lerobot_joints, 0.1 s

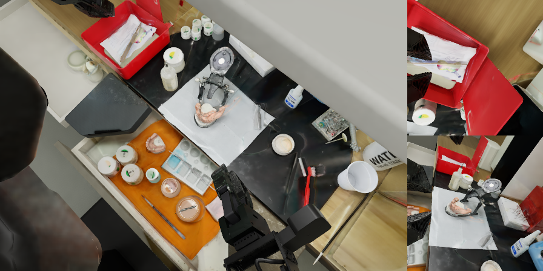R joints -43 -95 95 -143 -103 -8 0, 279 -131 167, 49 70 -52, 20 -67 -72, 30. L joints 18 52 27 -109 130 55 59, 391 396 136, 46 -17 -87, 43 -81 39, 20. Camera 151 -185 761, 25 23 -94, 69 -73 0
{"right_j1.pos": -42.8, "right_j2.pos": -95.0, "right_j3.pos": 95.4, "right_j4.pos": -143.0, "right_j5.pos": -102.8, "right_j6.pos": -8.2, "right_j7.pos": -0.3, "right_grip.pos": 32, "left_j1.pos": 18.1, "left_j2.pos": 52.2, "left_j3.pos": 27.3, "left_j4.pos": -109.4, "left_j5.pos": 130.0, "left_j6.pos": 54.8, "left_j7.pos": 58.6, "left_grip.pos": 21}

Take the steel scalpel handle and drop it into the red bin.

{"right_j1.pos": -42.8, "right_j2.pos": -95.0, "right_j3.pos": 95.4, "right_j4.pos": -143.0, "right_j5.pos": -102.8, "right_j6.pos": -8.2, "right_j7.pos": -0.3, "right_grip.pos": 32, "left_j1.pos": 18.6, "left_j2.pos": 52.4, "left_j3.pos": 28.1, "left_j4.pos": -109.9, "left_j5.pos": 130.5, "left_j6.pos": 54.8, "left_j7.pos": 59.1, "left_grip.pos": 22}
